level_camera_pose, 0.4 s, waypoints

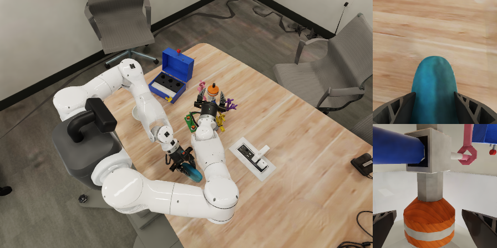R 125 821 670, 22 0 98, -98 0 22, 76. L 20 1057 359, 54 69 -47, -64 -2 -77, 39. Camera 1146, 0 86 51, 100 0 0
R531705418522500598402500522076 L505764340554569453436498423039

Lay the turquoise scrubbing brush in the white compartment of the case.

R530705414521500598402500521076 L505764340555570453436498423032
